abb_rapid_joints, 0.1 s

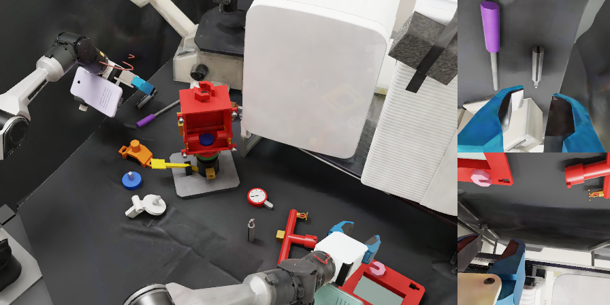R joints -24 79 -44 57 20 -120, 433 -400 147, 78 -7 -62, 0 99 -10, 41. L joints 9 123 -111 -5 58 -33, 593 307 65, 52 -2 -85, 1 100 -1, 34. Camera -191 -482 1119, 53 34 -78, 54 -84 0
T_ROB_R: MoveAbsJ [-24.3,79.1,-44.3,56.6,20.0,-120.3], vmax, fine, tool0;
T_ROB_R: g_MoveTo 41.3;
T_ROB_L: MoveAbsJ [9.1,123.2,-111.3,-4.6,57.7,-32.9], vmax, fine, tool0;
T_ROB_L: g_MoveTo 34.4;

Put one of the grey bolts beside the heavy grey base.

T_ROB_R: g_MoveTo 42.1;
T_ROB_L: MoveAbsJ [9.1,125.1,-112.6,-2.7,58.1,-34.3], vmax, fine, tool0;
T_ROB_L: g_MoveTo 35.2;
